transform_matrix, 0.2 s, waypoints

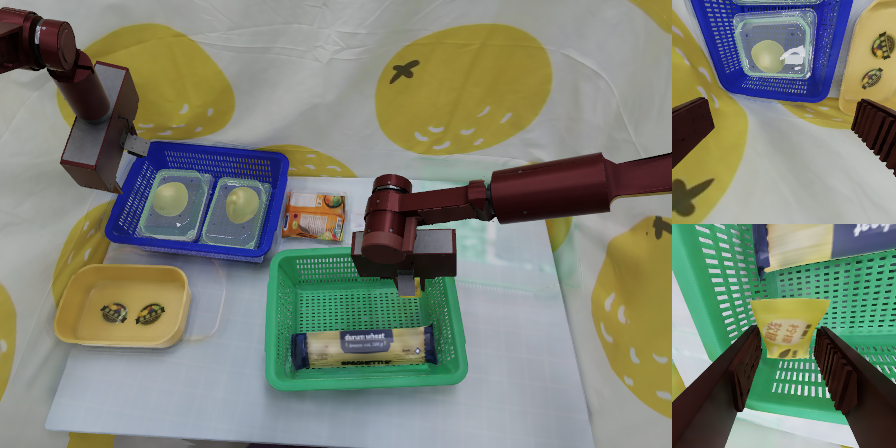R 406 -138 127, 0 -22 -98, 4 97 -22, 36. L 523 366 298, 22 23 -95, -97 7 -21, 92. Camera 64 -19 890, 52 3 -86, 6 -100 0
right matrix: -0.999 0.041 0.004 0.406 0.039 0.975 -0.220 -0.138 -0.012 -0.219 -0.976 0.127; gripper: 0.036
left matrix: -0.018 -0.975 0.223 0.523 -0.971 0.070 0.227 0.366 -0.237 -0.213 -0.948 0.298; gripper: 0.092

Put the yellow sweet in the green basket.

right matrix: -1.000 0.007 0.001 0.403 0.006 0.978 -0.207 -0.134 -0.002 -0.207 -0.978 0.074; gripper: 0.032
left matrix: -0.018 -0.975 0.223 0.523 -0.971 0.070 0.228 0.366 -0.237 -0.213 -0.948 0.298
